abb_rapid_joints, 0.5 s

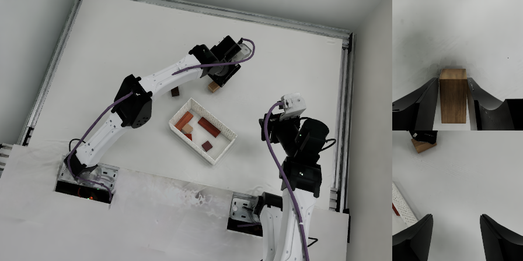R joints -5 43 37 -24 -26 -14, 266 -253 205, 79 39 -48, 44 -90 -1, 52. L joints -41 152 140 -49 -2 -4, 450 -84 36, 39 -30 -87, -59 -81 1, 29. Camera -31 -84 998, 26 5 -96, 21 -98 0
T_ROB_R: MoveAbsJ [-5.3,43.2,37.1,-24.0,-26.4,-13.7], vmax, fine, tool0;
T_ROB_R: g_MoveTo 51.8;
T_ROB_L: MoveAbsJ [-41.1,151.9,140.3,-48.5,-2.2,-4.2], vmax, fine, tool0;
T_ROB_L: g_MoveTo 28.9;

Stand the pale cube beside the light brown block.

T_ROB_L: MoveAbsJ [-41.1,150.7,137.7,-47.1,-2.1,-4.2], vmax, fine, tool0;
T_ROB_L: g_MoveTo 51.2;
